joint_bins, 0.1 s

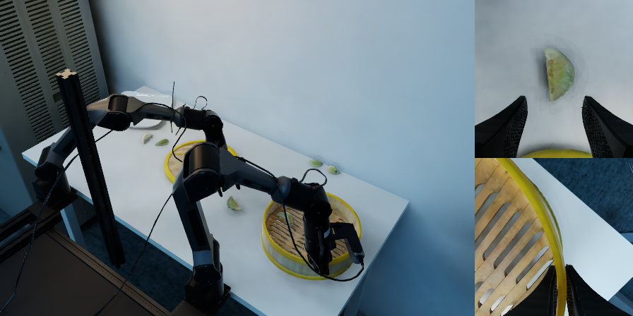R joints -51 84 -48 -2 50 2, 173 -505 105, 9 -13 -99, -78 -62 1, 8. L joints -48 135 -115 -20 63 80, 300 -136 60, -7 -34 -94, -87 49 -12, 52. Camera -473 -721 978, 63 45 -63, 58 -81 0

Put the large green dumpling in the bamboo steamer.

128 128 128 128 128 128 0 125 130 127 127 125 118 157
